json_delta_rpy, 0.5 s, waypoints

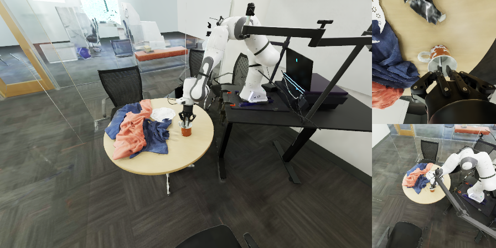R 512 287 96, 6 27 -96, -98 22 0, 25. Camera 454 1101 808, 6 -75 -66, -100 -8 0

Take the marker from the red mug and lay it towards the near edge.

{"arm": {"position": {"x": 5.2, "y": 7.7, "z": -26.8}, "rotation": {"roll": 0.0, "pitch": -0.2, "yaw": 0.4}}}
